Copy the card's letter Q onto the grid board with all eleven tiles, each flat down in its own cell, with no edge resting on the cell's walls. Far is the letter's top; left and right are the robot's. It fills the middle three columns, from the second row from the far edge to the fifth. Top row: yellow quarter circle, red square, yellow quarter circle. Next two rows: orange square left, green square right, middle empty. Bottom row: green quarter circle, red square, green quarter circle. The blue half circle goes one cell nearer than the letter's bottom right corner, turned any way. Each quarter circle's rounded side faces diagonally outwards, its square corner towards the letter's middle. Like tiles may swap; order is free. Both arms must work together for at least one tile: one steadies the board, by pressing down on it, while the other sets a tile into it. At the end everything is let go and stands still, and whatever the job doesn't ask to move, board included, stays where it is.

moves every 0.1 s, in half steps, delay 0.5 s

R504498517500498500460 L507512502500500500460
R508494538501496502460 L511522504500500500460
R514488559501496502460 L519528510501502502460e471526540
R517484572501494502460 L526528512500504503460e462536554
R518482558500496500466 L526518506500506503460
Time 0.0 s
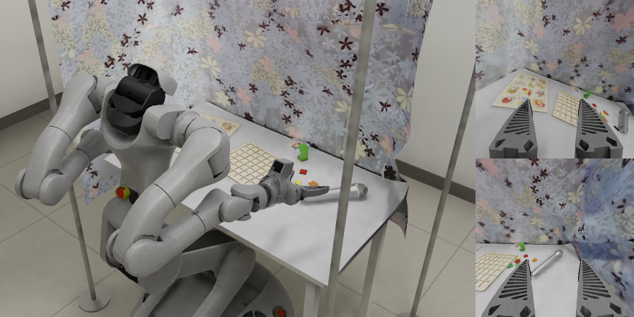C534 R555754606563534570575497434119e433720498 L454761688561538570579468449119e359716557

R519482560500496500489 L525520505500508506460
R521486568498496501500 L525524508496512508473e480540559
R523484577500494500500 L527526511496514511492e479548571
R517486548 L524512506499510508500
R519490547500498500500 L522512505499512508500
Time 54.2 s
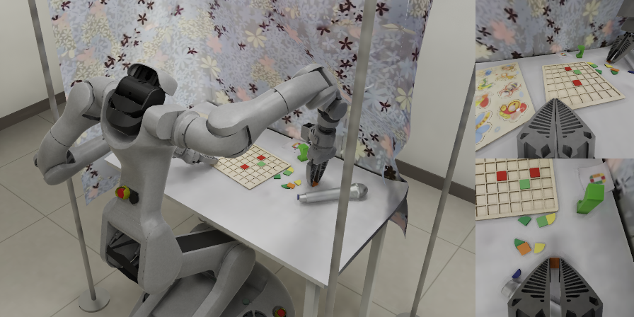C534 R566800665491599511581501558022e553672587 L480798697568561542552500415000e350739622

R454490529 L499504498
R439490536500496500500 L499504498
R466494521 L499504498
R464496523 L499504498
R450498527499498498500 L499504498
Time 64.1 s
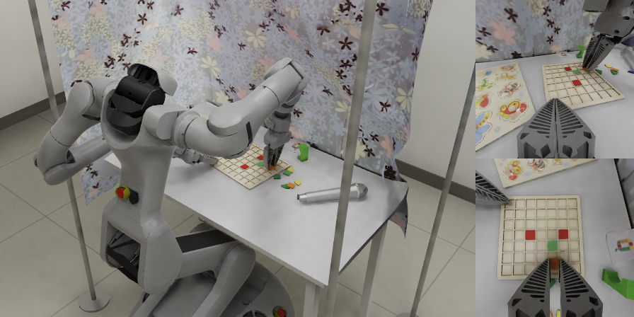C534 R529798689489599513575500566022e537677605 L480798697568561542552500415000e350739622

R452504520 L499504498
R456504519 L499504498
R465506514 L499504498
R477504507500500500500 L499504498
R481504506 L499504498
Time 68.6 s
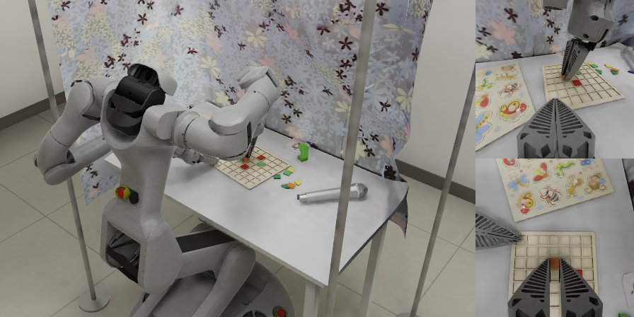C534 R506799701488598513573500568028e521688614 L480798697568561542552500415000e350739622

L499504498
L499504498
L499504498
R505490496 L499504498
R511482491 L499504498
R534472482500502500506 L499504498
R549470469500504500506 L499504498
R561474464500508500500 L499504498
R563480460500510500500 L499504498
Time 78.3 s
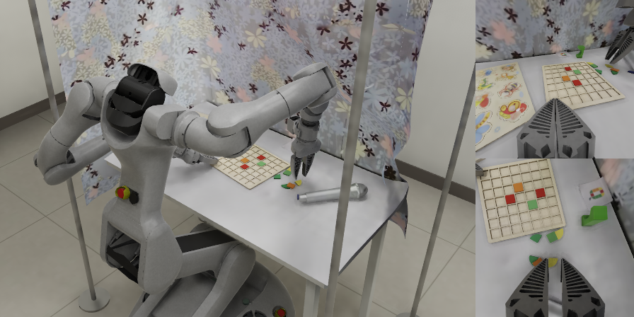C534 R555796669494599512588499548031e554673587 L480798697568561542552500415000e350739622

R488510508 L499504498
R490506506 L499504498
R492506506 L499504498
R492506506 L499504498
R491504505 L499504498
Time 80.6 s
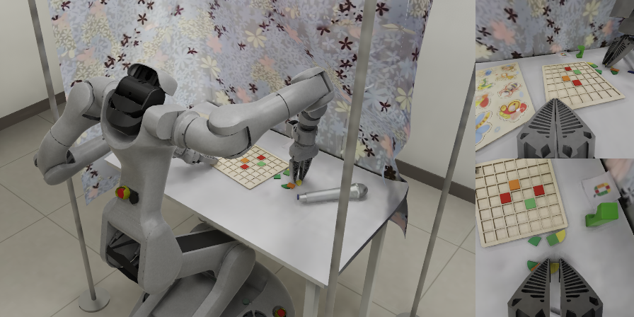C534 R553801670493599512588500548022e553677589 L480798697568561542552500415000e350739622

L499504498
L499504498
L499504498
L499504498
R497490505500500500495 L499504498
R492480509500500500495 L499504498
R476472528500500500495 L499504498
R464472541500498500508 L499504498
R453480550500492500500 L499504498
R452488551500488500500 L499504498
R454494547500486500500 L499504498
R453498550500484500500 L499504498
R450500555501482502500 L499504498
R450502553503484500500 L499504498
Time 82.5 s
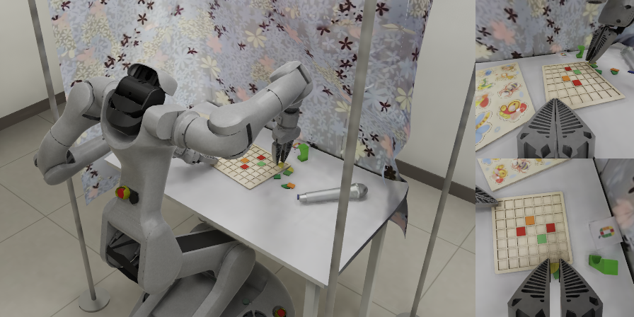C534 R536794691490599513580500560022e539680604 L480798697568561542552500415000e350739622

R483512514 L499504498
R486512512 L499504498
R491510508 L499504498
R492508506500496500500 L499504498
R493508504 L499504498
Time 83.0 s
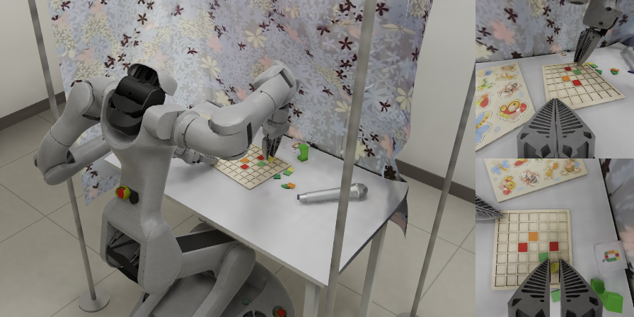C534 R527795700488598513575500566022e529687610 L480798697568561542552500415000e350739622

R497506503 L499504498
R496508501e478524505 L499504498
R497512500 L499504498
R501516492 L499504498
R503508495e487510503 L499504498
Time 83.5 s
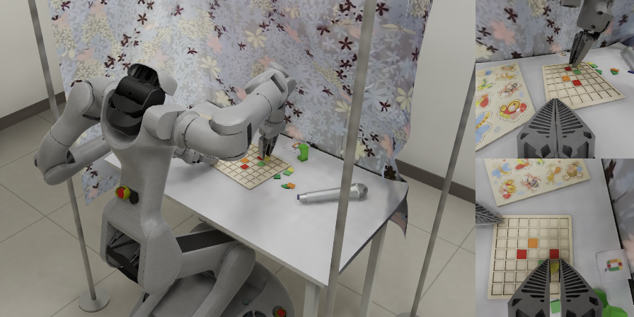C534 R525797702488598514574500568022e524692612 L480798697568561542552500415000e350739622

R502502496 L499504498
L499504498
L499504498
L499504498
L499504498
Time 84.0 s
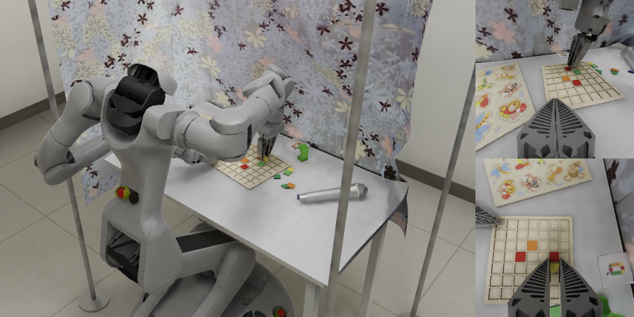C534 R524798703488598514573500568022e522696612 L480798697568561542552500415000e350739622

L499504498
L499504498
L499504498
L499504498
L499504498
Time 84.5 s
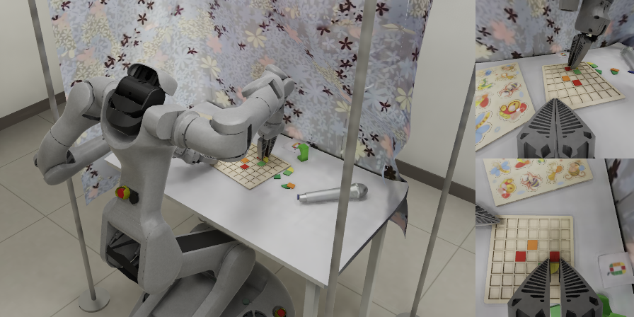C534 R524798703488598513573500568022e521696612 L480798697568561542552500415000e350739622

R500500500500500500514e491506502 L499504498
R500500500500500500505e491506502 L499504498
R499508493 L499504498
L499504498
R496500501 L499504498
L499504498
L499504498
L499504498
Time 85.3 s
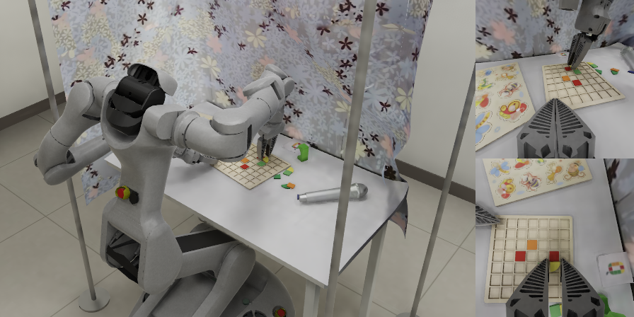C534 R525798703489598513573500568027e521697612 L480798697568561542552500415000e350739622

L499504498
R503490495 L499504498
R507478489 L499504498
R521468475499510498506 L499504498
R530468461497518497506 L499504498
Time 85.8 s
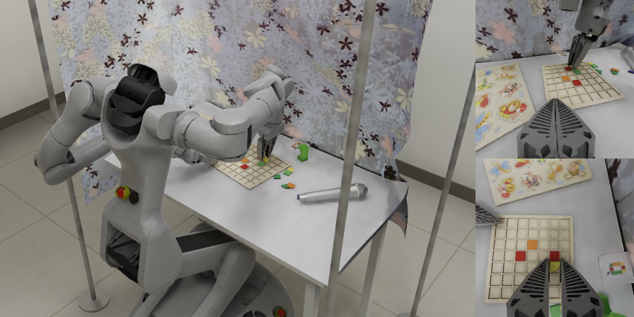C534 R524798703488598513573500568027e523695612 L480798697568561542552500415000e350739622

R535474452495528497500e548444480 L499504498
R534480450492536496500e534458484 L499504498
R536482456492538494500 L499504498
R531486456492538496500 L499504498
R529492454492538499500 L499504498
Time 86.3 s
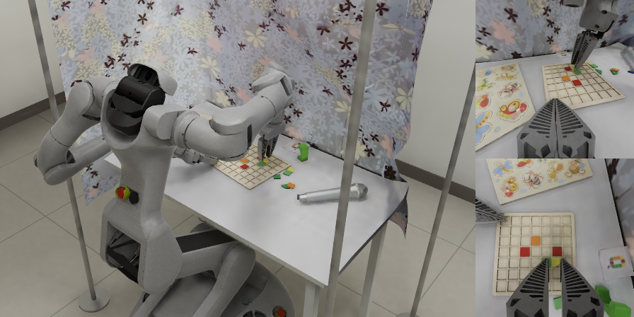C534 R527795695489599511579501562031e530690609 L480798697568561542552500415000e350739622

R528494455492538499500 L499504498
R524500454490538501500 L499504498
R525502452490538501500e506496495 L499504498
R525504452490540501500e510492494 L499504498
R531494463492538499500 L499504498
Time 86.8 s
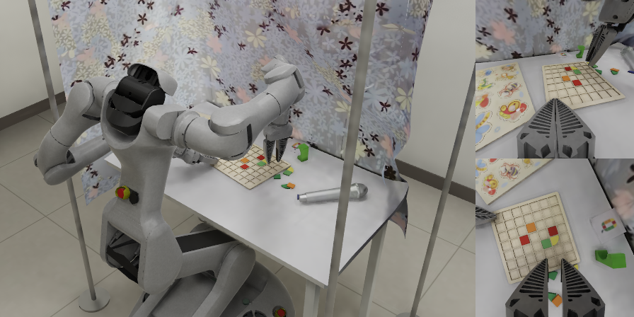C534 R533792686495600508593502536031e536684606 L480798697568561542552500415000e350739622

R533494462492538499500 L499504498
R528500458491538502500 L499504498
R526502457493536504500e526486478 L499504498
R525504461494532502500e527474477 L499504498
R525492486499522498500 L499504498
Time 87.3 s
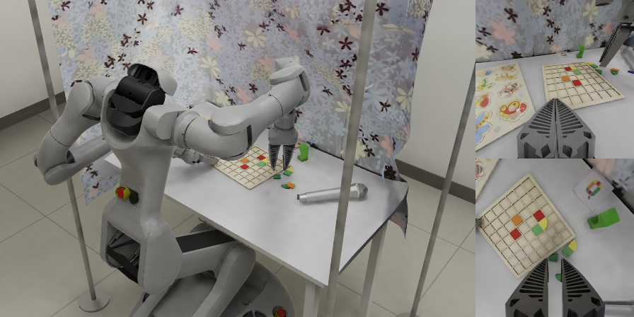C534 R538792674495600501600505503031e539685604 L480798697568561542552500415000e350739622

R519492492500516500500 L499504498
R517496489498514501500 L499504498
R515498487500512500500 L499504498
R513498491500510500500e509476492 L499504498
R510498497500508500500e502476499 L499504498
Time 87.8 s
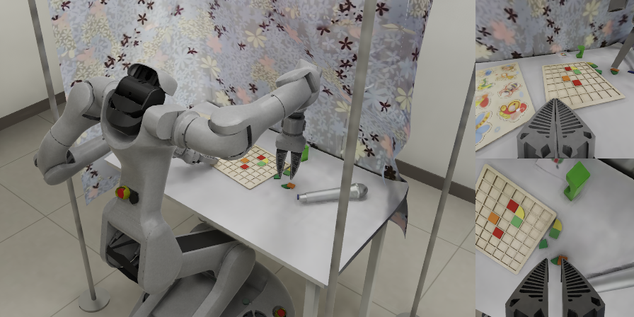C534 R543793664492600495597507475031e544683599 L480798697568561542552500415000e350739622

R506492508 L499504498
R505496503 L499504498
R507500496 L499504498
R509502495 L499504498
R508500501 L499504498
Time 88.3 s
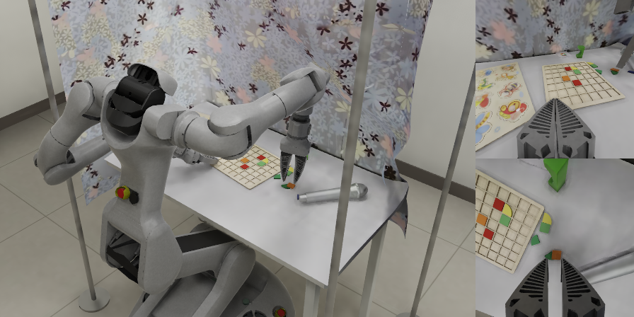C534 R545794660490599494594507466031e547681596 L480798697568561542552500415000e350739622

R508498504 L499504498
R508496504 L499504498
R507498505 L499504498
R507498505 L499504498
R507498505 L499504498
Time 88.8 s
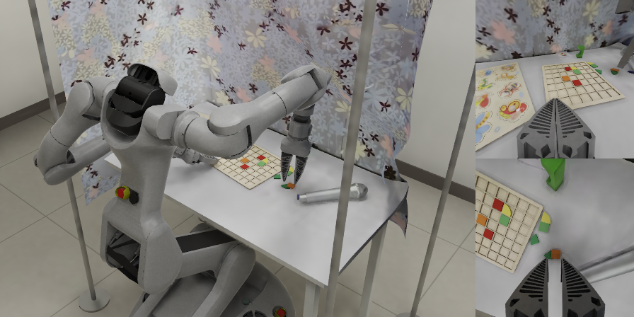C534 R545794659490599495594508466031e548679595 L480798697568561542552500415000e350739622

R505498503 L499504498
R504498502 L499504498
L499504498
L499504498
L499504498
L499504498
R503504503499506498500 L499504498
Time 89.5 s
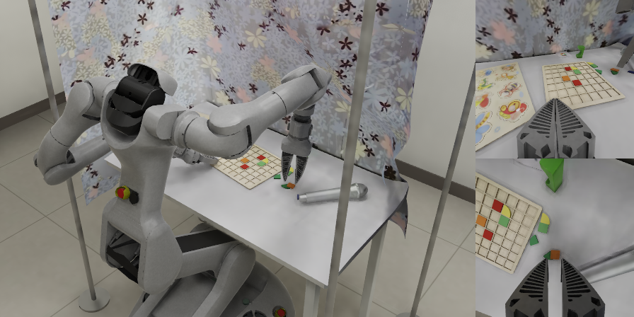C534 R546794659490599495594507465031e548679595 L480798697568561542552500415000e350739622

R504508507499508498500 L499504498
R499514514500506500500 L499504498
R496520511498504501500 L499504498
R494520505 L499504498
R493516504500502503500 L499504498
R493516501 L499504498
R493514504 L499504498
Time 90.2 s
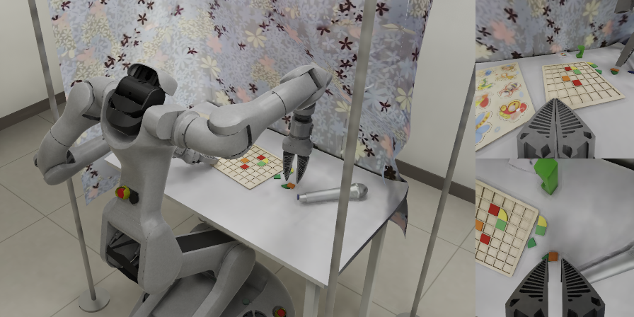C534 R548794661492600496592506462031e547680596 L480798697568561542552500415000e350739622

R494516502 L499504498
R494510502 L499504498
R493508501e491498511 L499504498
R491506502e492496509 L499504498
R491498508 L499504498
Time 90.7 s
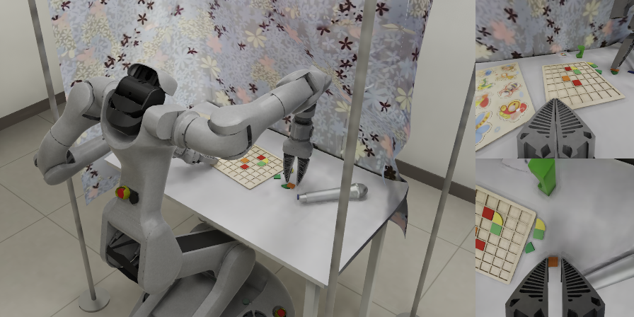C534 R549798662492600495592506460031e545684598 L480798697568561542552500415000e350739622

R492498506 L499504498
R493498504 L499504498
R491500502 L499504498
R493500504 L499504498
L499504498
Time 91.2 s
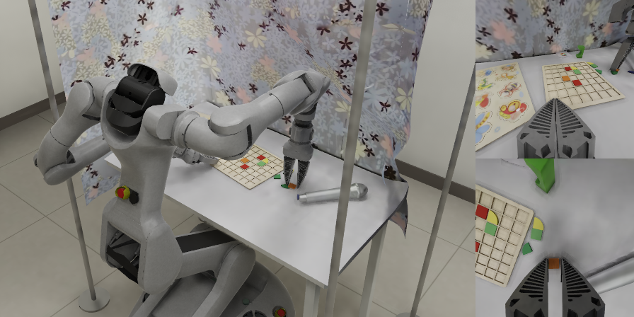C534 R549800662492600495592505461031e544685599 L480798697568561542552500415000e350739622

L499504498
R496502495 L499504498
R496502495 L499504498
L499504498
L499504498
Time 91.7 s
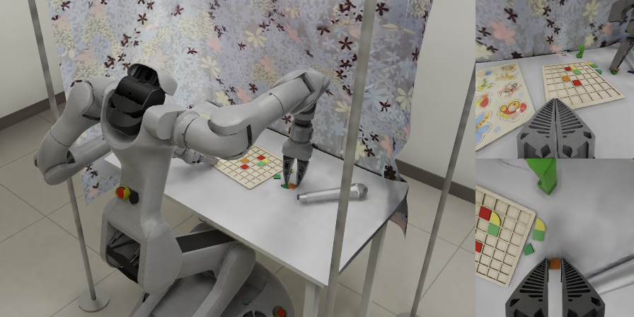C534 R548800663492600496592506460031e544684599 L480798697568561542552500415000e350739622

L499504498
R501500502500500500488 L499504498
R501500502500500500488 L499504498
R499500498499500498493 L499504498
L499504498
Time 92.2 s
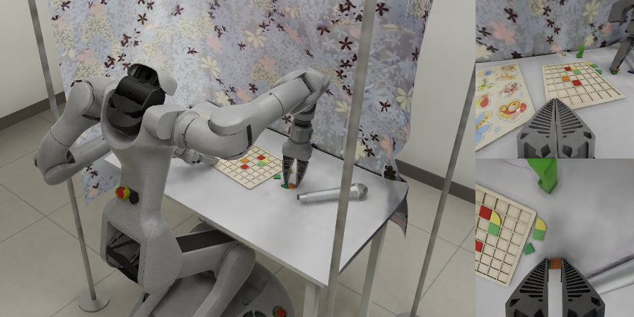C534 R548800662491599495592506460031e544684599 L480798697568561542552500415000e350739622

L499504498
L499504498
L499504498
L499504498
L499504498
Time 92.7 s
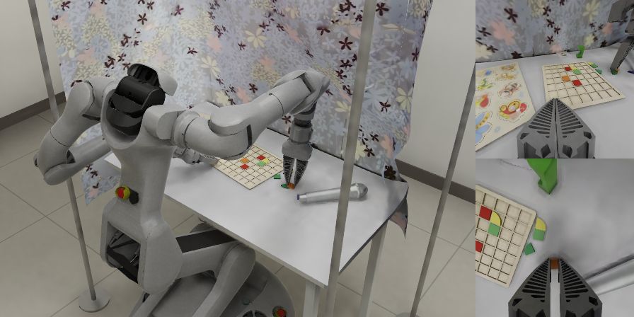C534 R547800662491599495592506460019e544684599 L480798697568561542552500415000e350739622

L499504498
L499504498
L499504498
L499504498
L499504498
R501498502500500500508 L499504498
R501498502500500500508 L499504498
R500492500500500500505 L499504498
R497486497 L499504498
R496470485500500500507 L499504498
R495460475500500500507 L499504498
R498470486501500502505 L499504498
R504484499 L499504498
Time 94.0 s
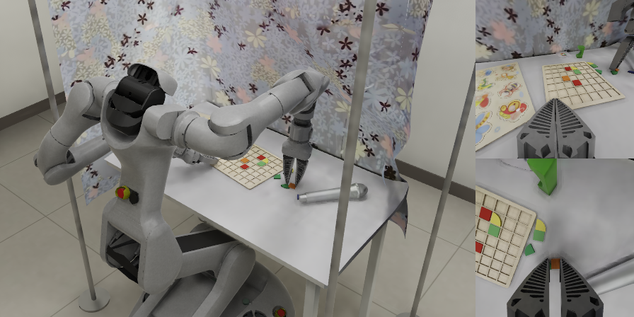C534 R547799662491600495592506460025e545682598 L480798697568561542552500415000e350739622

R503496503 L499504498
R503498503 L499504498
L499504498
L499504498
L499504498
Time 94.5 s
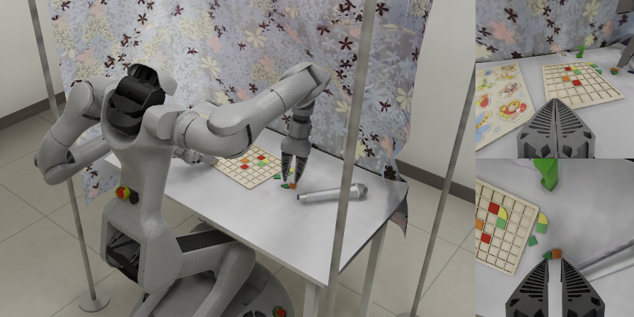C534 R546794659491599495592507460031e548677596 L480798697568561542552500415000e350739622

L499504498
L499504498
L499504498
R502492499500498500500 L499504498
R502484499502496499500 L499504498
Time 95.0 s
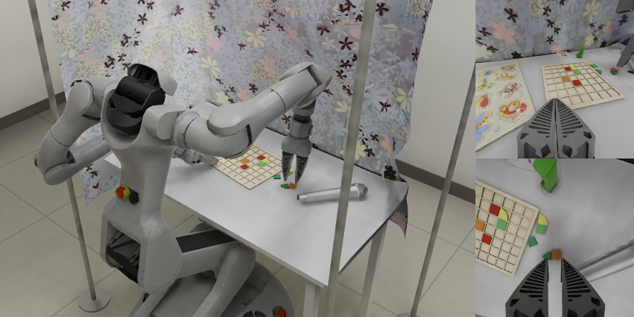C534 R546793659491599495592507460031e548676595 L480798697568561542552500415000e350739622

R506486500503486497500 L499504498
R508490504505478496500 L499504498
R504494502506470498500 L499504498
R503494500506466498500 L499504498
R503496497506464498500e505470493 L499504498
R503496497506462498500e504464492 L499504498
R505492506509462498500 L499504498
R502494506508462501500 L499504498
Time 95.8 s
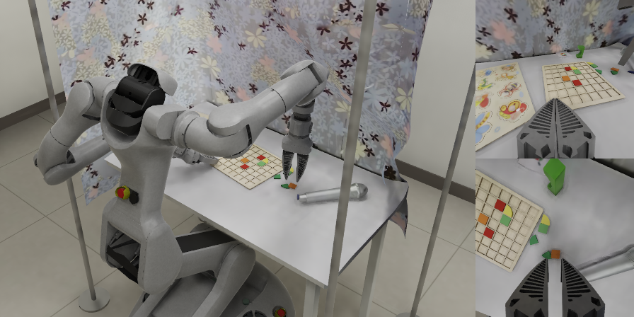C534 R547792659494600497597505475031e548674595 L480798697568561542552500415000e350739622

R502496506508462501500 L499504498
R501496507508462501500 L499504498
R501498504508462501500 L499504498
R503498503508462501500 L499504498
R501498504510462502500 L499504498
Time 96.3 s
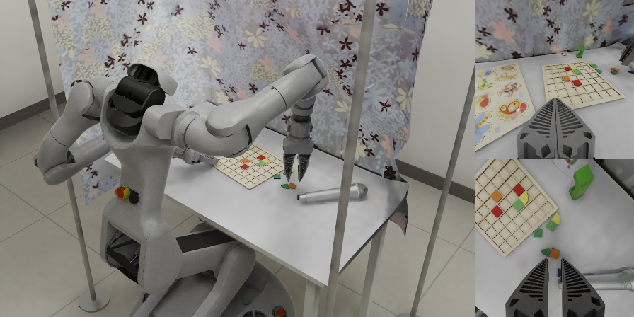C534 R549792658496600499599504509031e550669592 L480798697568561542552500415000e350739622

R501498504510462502500 L499504498
R500498503508462504500 L499504498
R500498503508462504500 L499504498
R501498504508462504500 L499504498
R500498503507462505500 L499504498
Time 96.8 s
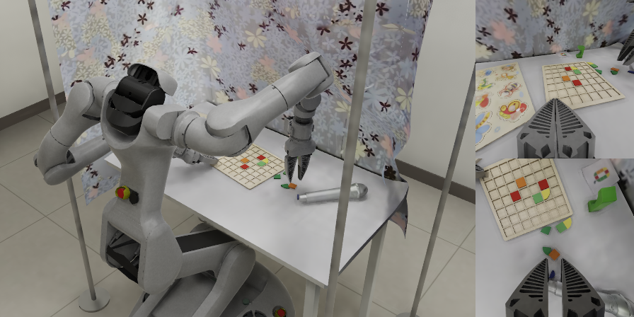C534 R550792659494600505589503546031e553665586 L480798697568561542552500415000e350739622

R500500503507462505500 L499504498
R503500503508462506500 L499504498
R504500505508464506500 L499504498
R503502503505464506500 L499504498
R499506498502470506500 L499504498
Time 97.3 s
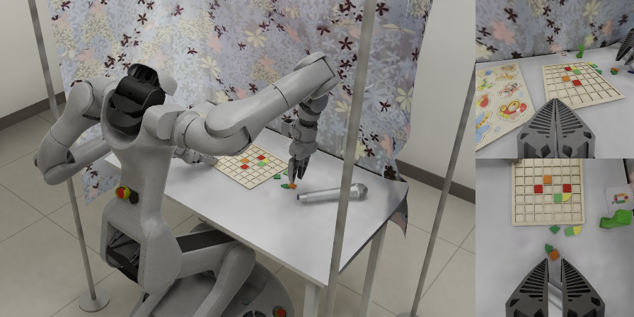C534 R550792658489599508568502573031e556664582 L480798697568561542552500415000e350739622

R502508499504476505500 L499504498
R500510497503484503500 L499504498
R500512497500490503500 L499504498
R500508497 L499504498
R499504498 L499504498
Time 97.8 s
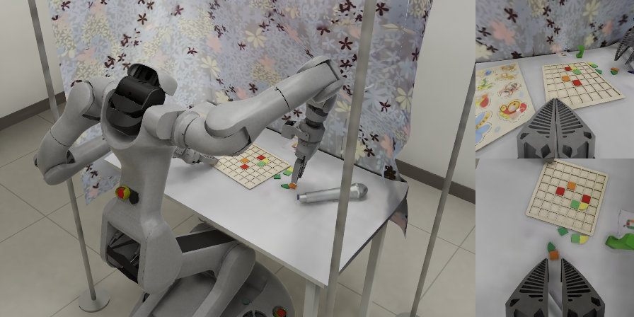C534 R551792659483598508545500589031e557665579 L480798697568561542552500415000e350739622

L499504498
L499504498
L499504498
L499504498
L499504498
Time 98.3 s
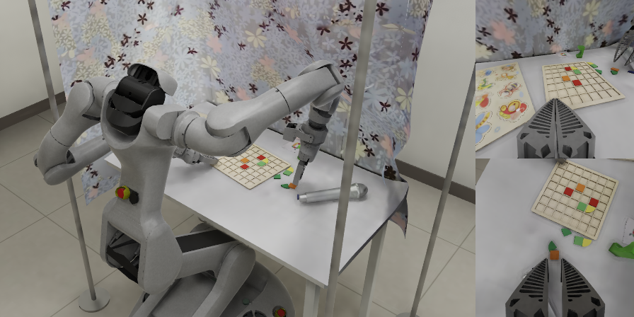C534 R552794659481598507538500593031e557668580 L480798697568561542552500415000e350739622

L499504498
R494510502500502500500 L499504498
R487516506 L499504498
R485518507 L499504498
R488510508501504502500 L499504498
R492508506 L499504498
R492510506 L499504498
R492512506 L499504498
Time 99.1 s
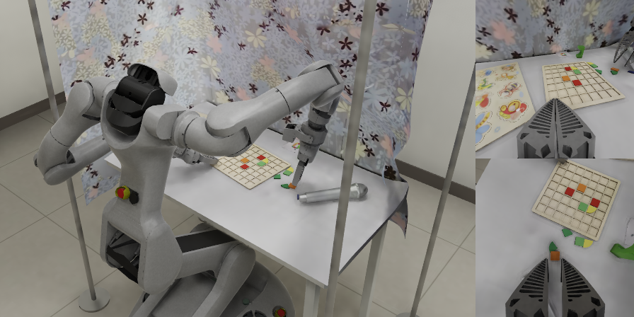C534 R551796659482598507538501593031e557668580 L480798697568561542552500415000e350739622

R494510508 L499504498
R495508507 L499504498
R497506505 L499504498
R498506507 L499504498
R498502507 L499504498
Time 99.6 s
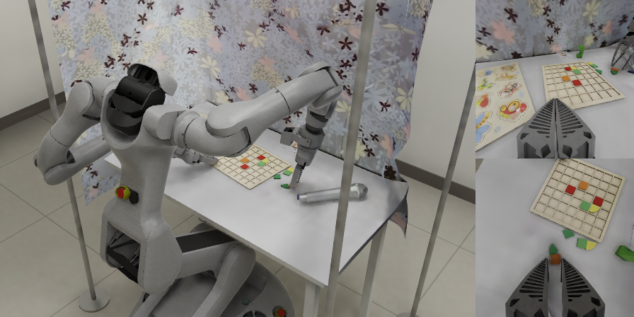C534 R549799659481598507538501592031e557670581 L480798697568561542552500415000e350739622

R498500507 L499504498
R498500507 L499504498
R498500507 L499504498
R498500507 L499504498
R498500507 L499504498
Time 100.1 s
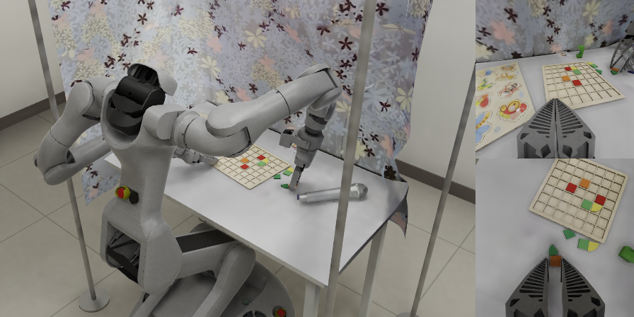C534 R549800659481598507538501592031e557671582 L480798697568561542552500415000e350739622

R498500507 L499504498
R498500507 L499504498
R498500507 L499504498
R498500507 L499504498
R498500507 L499504498
R498498507 L499504498
R498498507503502500488 L499504498
R498500507503502500488 L499504498
R497498503500500500494 L499504498
R497498503 L499504498
L499504498
L499504498
L499504498
L499504498
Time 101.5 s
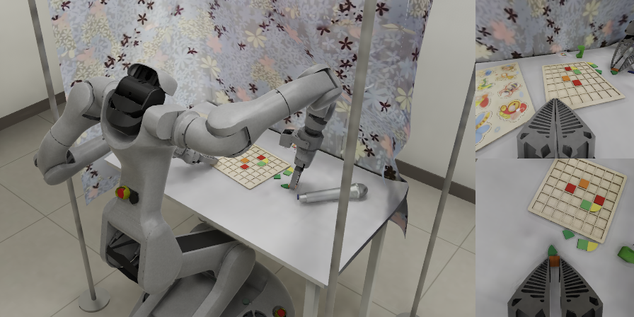C534 R549801660481598508539500592022e557671582 L480798697568561542552500415000e350739622

L499504498
L499504498
L499504498
L499504498
L499504498
L499504498
R494488508501502502495 L499504498
R489480515501502502495 L499504498
R474472535500502500495 L499504498
R460472549500502500508 L499504498
R455480559502508499500 L499504498
R455488559500514500500 L499504498
R454492557500516500500 L499504498
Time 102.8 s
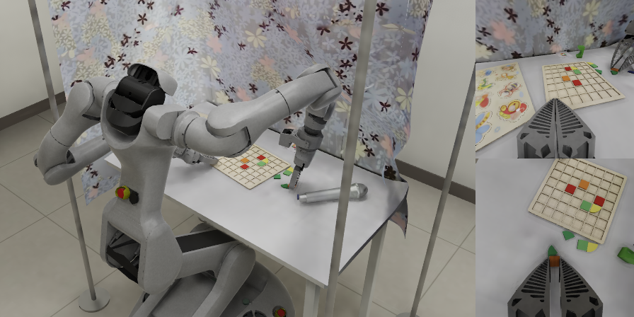C534 R548799661481598508539500592022e556671583 L480798697568561542552500415000e350739622

R453496556499518498500 L499504498
R451500557499520498500 L499504498
R453502559500520500500 L499504498
R453504556500520500500 L499504498
R453504556500522500500 L499504498
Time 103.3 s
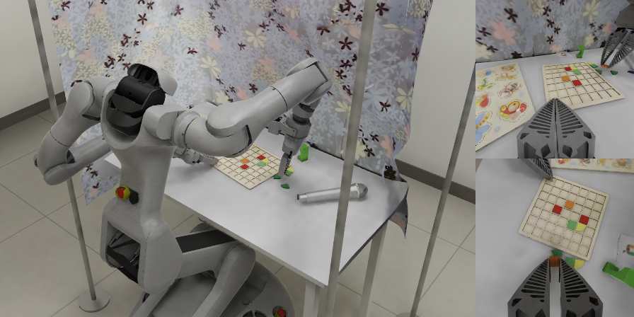C534 R537794674481598509546500589022e550671592 L480798697568561542552500415000e350739622

R451506557499522498500 L499504498
R453508553499520498500 L499504498
R455510546500516500500 L499504498
R464510538500514500500 L499504498
R471508530500510500500 L499504498
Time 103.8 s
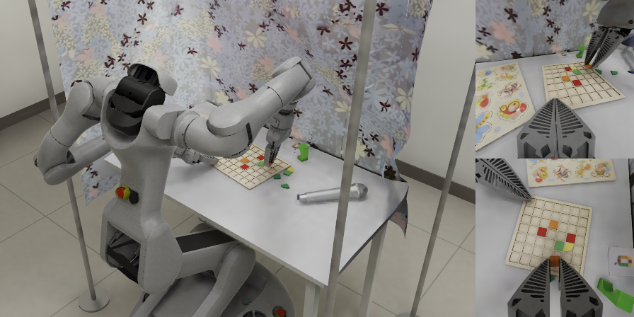C534 R526794689484598513561500579022e541676602 L480798697568561542552500415000e350739622

R473508523498506501500 L499504498
R476508518498504501500 L499504498
R483508514 L499504498
R489508509500502500500 L499504498
R494508508 L499504498
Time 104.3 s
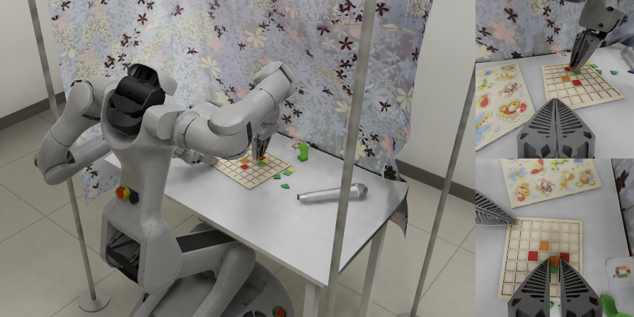C534 R517796700487598515571499570022e530684610 L480798697568561542552500415000e350739622

R494506508499504498500 L499504498
R497504505 L499504498
R495508504 L499504498
R497510503 L499504498
R496508501 L499504498
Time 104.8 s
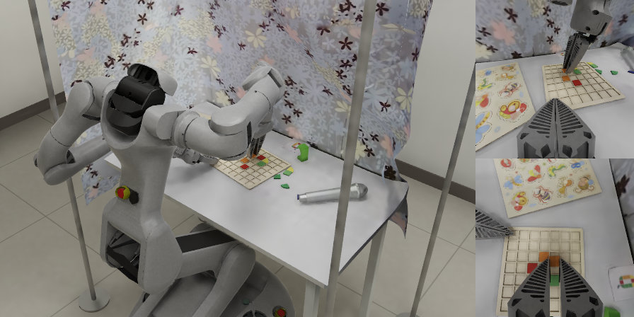C534 R513797704486598515573500569022e523689613 L480798697568561542552500415000e350739622

R499504498 L499504498
Re502512496 L499504498
Re502512496 L499504498
R504508492 L499504498
R502504496 L499504498
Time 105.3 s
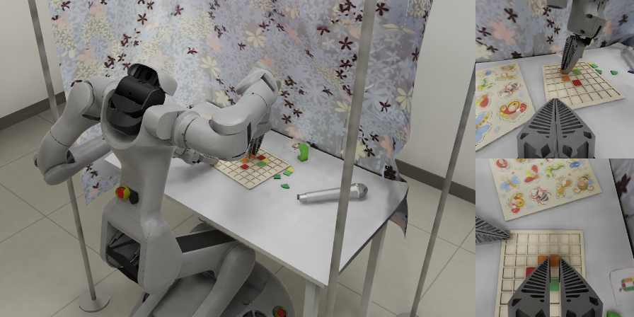C534 R511798705487598515574500568022e519692614 L480798697568561542552500415000e350739622

R494498502 L499504498
R497498503 L499504498
L499504498
L499504498
L499504498
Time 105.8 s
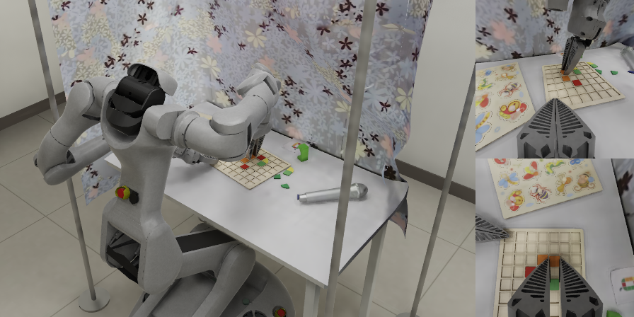C534 R512799705487598514574500568022e518694614 L480798697568561542552500415000e350739622

L499504498
L499504498
R500500500500500500514 L499504498
R500500500500500500505 L499504498
L499504498
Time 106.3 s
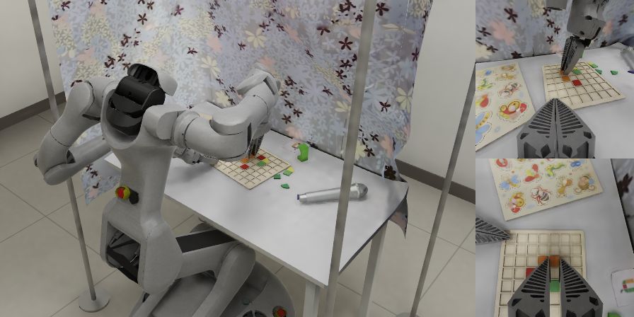C534 R512798705487598515573500568022e518694614 L480798697568561542552500415000e350739622

L499504498
L499504498
L499504498
L499504498
L499504498
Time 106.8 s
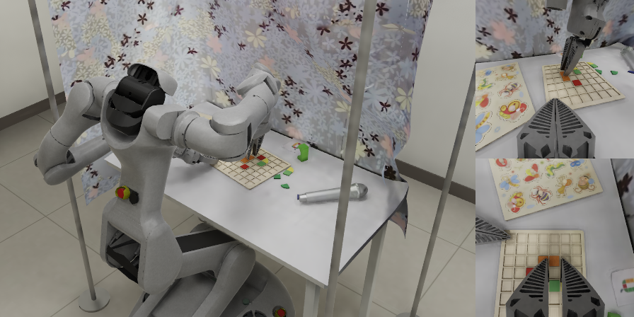C534 R512798705487598515573500568028e519694614 L480798697568561542552500415000e350739622

L499504498
R505490493 L499504498
R510478487 L499504498
R527470470500504500505 L499504498
R539470454499510498505 L499504498
R533478464497508497500 L499504498
R533484462496512495500 L499504498
R535488452496518495500 L499504498
R545488438493522495500 L499504498
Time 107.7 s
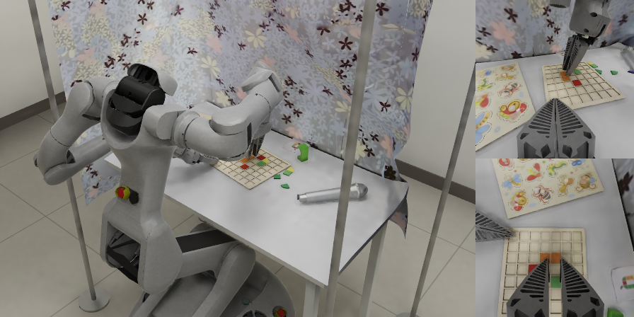C534 R513796702487598514574500568028e524690612 L480798697568561542552500415000e350739622

R533490459496514495500 L499504498
R530494459495514497500 L499504498
R534496447495520497500 L499504498
R543496440492524494500 L499504498
R529496457495516497500 L499504498
